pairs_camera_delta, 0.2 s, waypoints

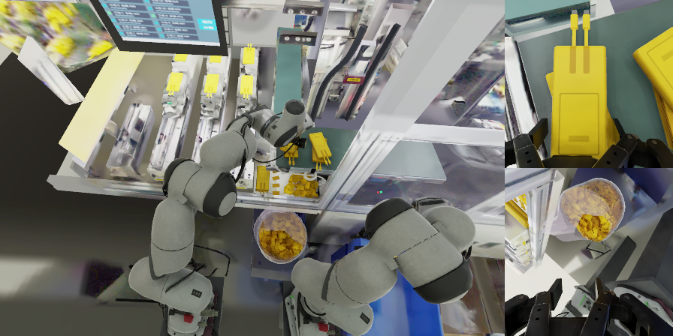R 422 306 1045, -81 23 53, 34 93 12, 48. L 176 -109 1222, 8 30 95, 93 32 -18, 86. Camera 1206, 2 -52 -85

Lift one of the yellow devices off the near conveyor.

R: position x=-35 y=-26 z=+5 rotation rx=+14.6 ry=-14.1 rz=+1.8 grip=+1 | L: position x=-2 y=+0 z=-4 rotation rx=+0.0 ry=-0.1 rz=+0.1 grip=-41
